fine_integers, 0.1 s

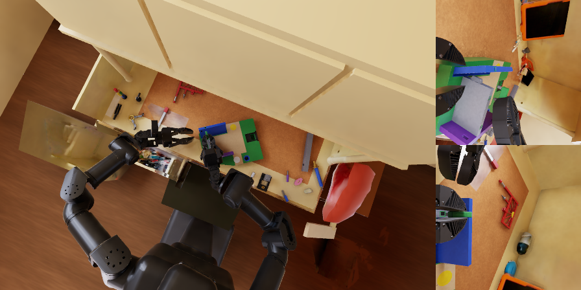R 535 144 137, 70 51 -50, 59 -81 1, 9. L 522 229 75, 47 -85 -23, -79 -52 32, 29. Camera 413 46 1126, 11 4 -99, 38 -93 0
53514,14433,13697,-23580,-7828,-13694,868,52204,22862,7503,18536,-7098,12023,2916

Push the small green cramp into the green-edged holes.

53446,14481,13637,-23578,-7826,-13683,0,52668,22698,7493,18614,-6827,11847,2962
